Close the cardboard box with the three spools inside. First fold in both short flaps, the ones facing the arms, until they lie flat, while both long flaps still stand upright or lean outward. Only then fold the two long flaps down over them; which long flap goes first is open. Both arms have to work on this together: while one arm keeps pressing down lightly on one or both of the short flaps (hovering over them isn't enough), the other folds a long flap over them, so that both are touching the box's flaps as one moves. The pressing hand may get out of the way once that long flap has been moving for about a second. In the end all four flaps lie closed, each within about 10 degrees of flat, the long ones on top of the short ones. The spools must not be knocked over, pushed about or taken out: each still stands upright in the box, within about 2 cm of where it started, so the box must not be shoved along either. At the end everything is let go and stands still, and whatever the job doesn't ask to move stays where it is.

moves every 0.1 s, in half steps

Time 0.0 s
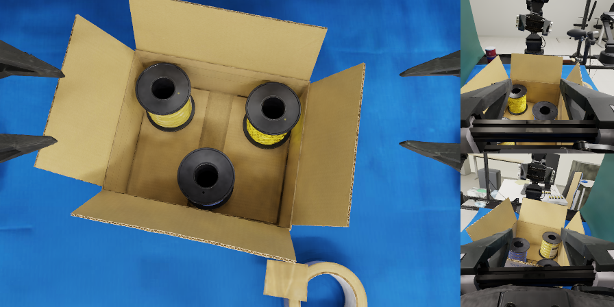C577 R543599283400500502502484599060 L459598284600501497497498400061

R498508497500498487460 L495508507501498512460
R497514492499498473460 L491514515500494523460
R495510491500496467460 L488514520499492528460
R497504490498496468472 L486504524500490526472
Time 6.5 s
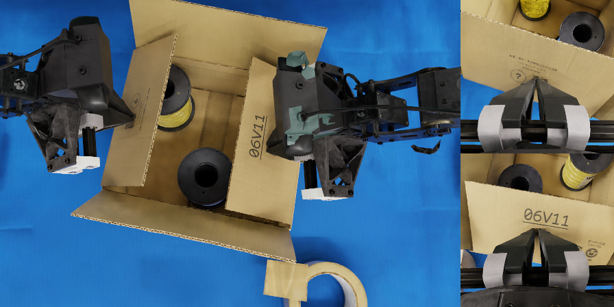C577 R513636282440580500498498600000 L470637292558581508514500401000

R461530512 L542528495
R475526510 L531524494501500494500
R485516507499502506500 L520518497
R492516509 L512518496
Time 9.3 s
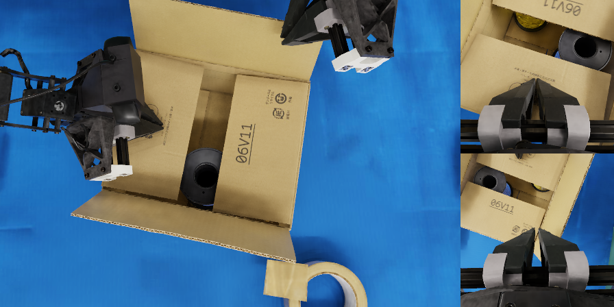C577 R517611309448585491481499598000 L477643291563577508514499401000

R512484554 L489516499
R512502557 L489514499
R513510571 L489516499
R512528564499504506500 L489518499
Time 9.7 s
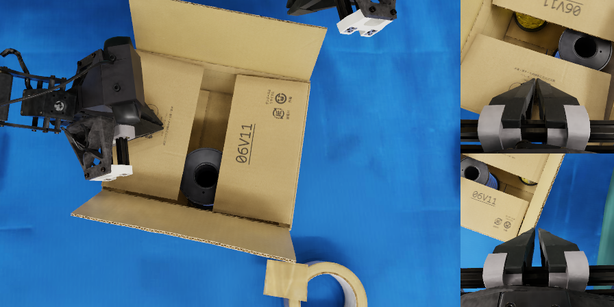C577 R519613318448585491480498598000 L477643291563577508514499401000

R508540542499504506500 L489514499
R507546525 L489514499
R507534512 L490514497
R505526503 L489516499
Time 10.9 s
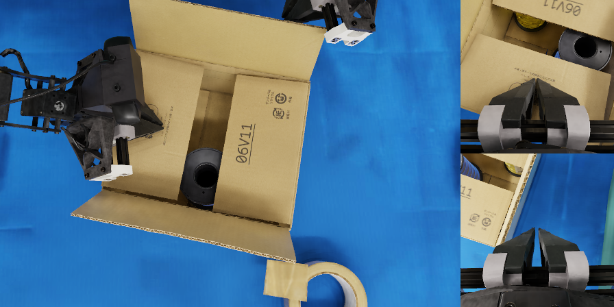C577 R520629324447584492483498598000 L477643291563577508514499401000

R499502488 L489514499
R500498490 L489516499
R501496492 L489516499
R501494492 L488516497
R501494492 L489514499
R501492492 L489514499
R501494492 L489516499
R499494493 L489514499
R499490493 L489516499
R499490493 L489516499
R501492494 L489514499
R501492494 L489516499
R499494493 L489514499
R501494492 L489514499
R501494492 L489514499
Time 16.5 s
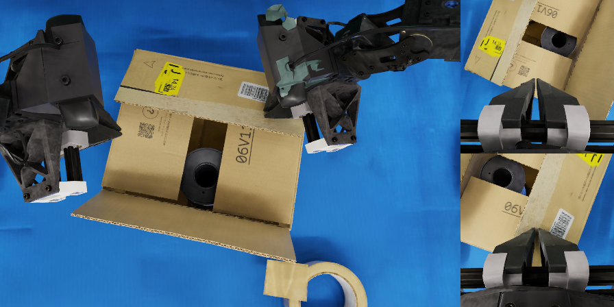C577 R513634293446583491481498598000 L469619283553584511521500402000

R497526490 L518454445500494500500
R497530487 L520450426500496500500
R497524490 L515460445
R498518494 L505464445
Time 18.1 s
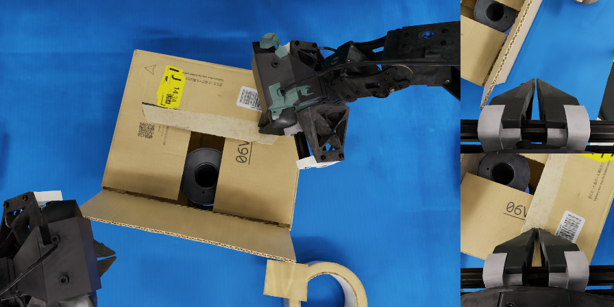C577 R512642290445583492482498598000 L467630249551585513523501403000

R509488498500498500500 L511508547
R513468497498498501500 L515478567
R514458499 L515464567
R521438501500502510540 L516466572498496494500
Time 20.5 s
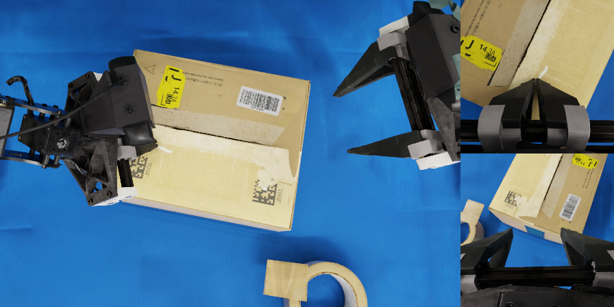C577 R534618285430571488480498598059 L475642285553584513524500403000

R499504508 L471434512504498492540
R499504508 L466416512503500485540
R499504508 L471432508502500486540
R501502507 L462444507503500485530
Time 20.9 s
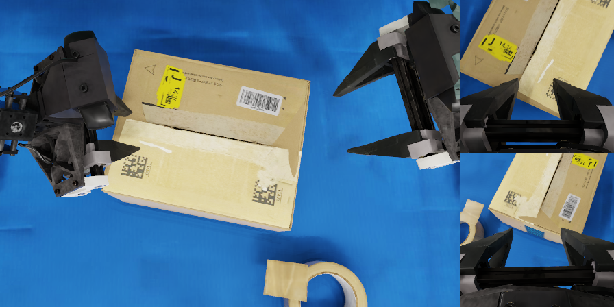C577 R534618285430571488480498598059 L470631287558580515525500403048

R499504508 L458452508503500485517
R499504506 L457452506505502483507
R499504506 L469466506503502488500
R499504506 L474474505503500490500
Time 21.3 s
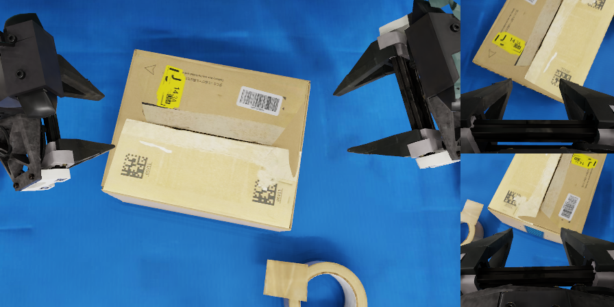C577 R534618285430571488481498598059 L463625288563576516525500403059

R499502506 L475478504502500493500
R499504506 L475478504502500493500
R499502506 L478482505502502493500
R498504504 L482484504502502493500
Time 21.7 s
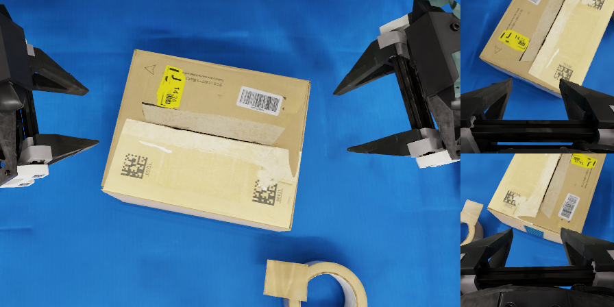C577 R534618286430571488481498598059 L459623289565574516525499403059

R498504504 L484486505502500493500
R500502503 L485486504502500493500
R498502504 L484486502
R498502504 L488486501
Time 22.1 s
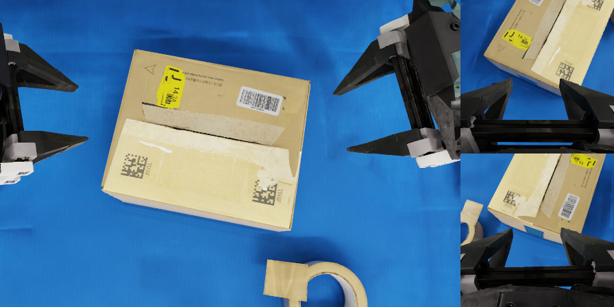C577 R534618286430571488481498598059 L457621289567572517525499403059

R500502503 L493490501
R499502506 L497494500
R500502503 L499494498
R498504504 L500494500
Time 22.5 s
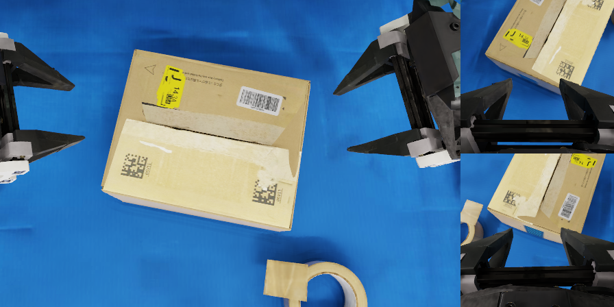C577 R534618286430571488481498598059 L456621289567572517525499403059

R498504504 L500494500
R498504504 L500494500
R498504504 L500494500
R500502503 L500494500
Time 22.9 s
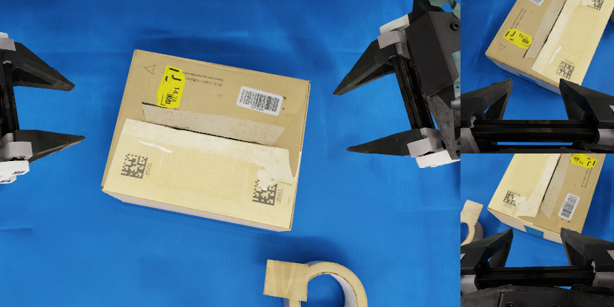C577 R534618286430571488481498598059 L456621289567572517525499403059

R500502503 L500494500
L500494500
R498504504 L500494500
R498502504 L500496500
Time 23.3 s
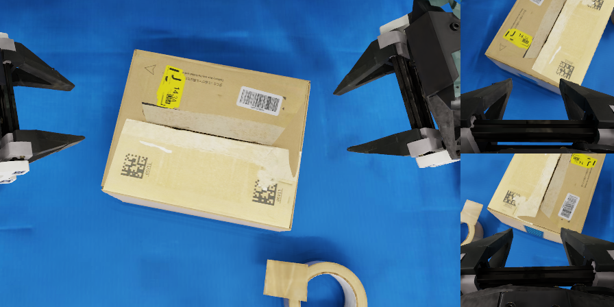C577 R534618286430571488481498598059 L456621289567572517525499403059

R500502503 L500494500
R498502504 L500494500
R498502504 L500494500
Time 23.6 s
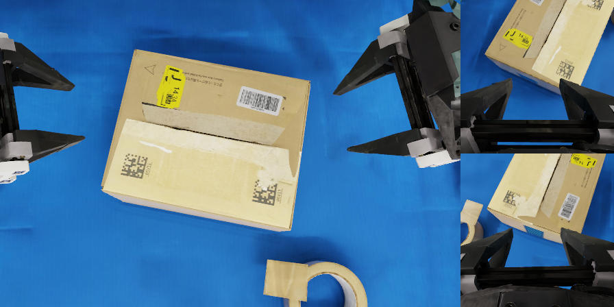C577 R534618286430571488481498598059 L456621289567572517525499403059

R498504504 L500494500
R498504504 L500494500
R498502504 L500496500
R500502503 L500494500
R500502503 L500494500
R498504504 L500494500
R499504506 L500494500
R500502503 L500494500
R498502504 L500494500
R498504504 L500494500
R498504504 L500496500
R498504504 L500494500
R498504504 L500494500
R500502503 L500494500
R498504504 L500494503
R500502503 L500494500
R498500504 L501494502
R498500504 L501494502
R500502503 L501494502
R500502503 L498494501
done
